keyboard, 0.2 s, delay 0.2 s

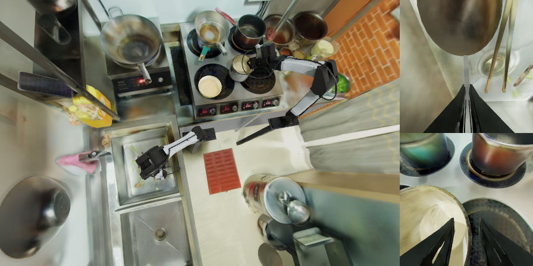R 432 847 712, -23 75 62, 94 -1 35, 45. L -196 1204 38, -2 99 17, -98 1 -19, 8. Camera 1288, 9 97 23, 100 -9 0

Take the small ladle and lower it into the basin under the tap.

R> a1 s2 L> f5 x8
